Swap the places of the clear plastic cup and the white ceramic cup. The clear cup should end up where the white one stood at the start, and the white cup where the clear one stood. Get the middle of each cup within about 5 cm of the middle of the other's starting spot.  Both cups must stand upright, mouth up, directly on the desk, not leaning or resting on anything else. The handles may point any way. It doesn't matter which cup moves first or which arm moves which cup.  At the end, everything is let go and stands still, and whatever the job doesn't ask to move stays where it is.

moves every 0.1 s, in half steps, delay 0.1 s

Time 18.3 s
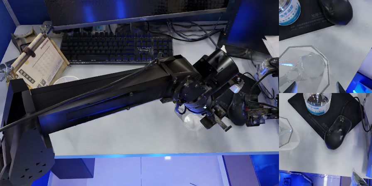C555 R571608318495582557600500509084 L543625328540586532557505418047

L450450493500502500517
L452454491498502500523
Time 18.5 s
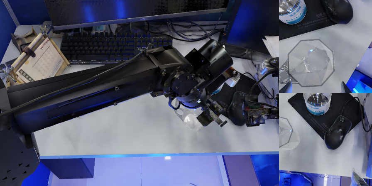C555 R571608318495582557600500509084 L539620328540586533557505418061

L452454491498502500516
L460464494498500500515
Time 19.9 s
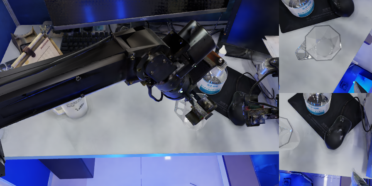C555 R571608318495582557600500509084 L530611326540586532557504418086

hold
hold
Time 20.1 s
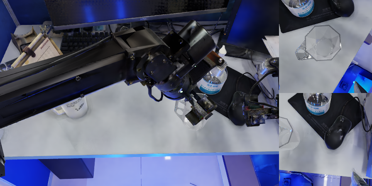C555 R571608318495582557600500509084 L530611326540586532557504418086

hold
hold
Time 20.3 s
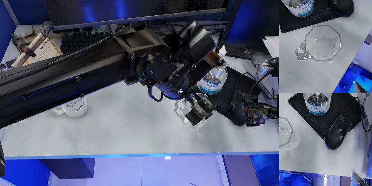C555 R571608318495582557600500509084 L530611326540586532557504418086

hold
hold
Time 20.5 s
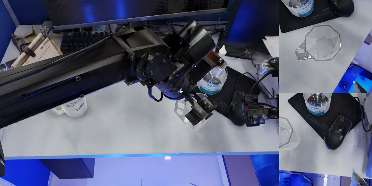C555 R571608318495582557600500509084 L530611326540586532557504418086

hold
hold
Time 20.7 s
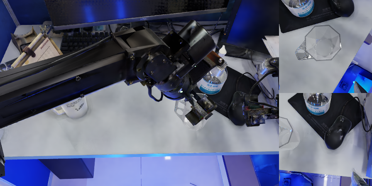C555 R571608318495582557600500509084 L530611326540586532557504418086

done
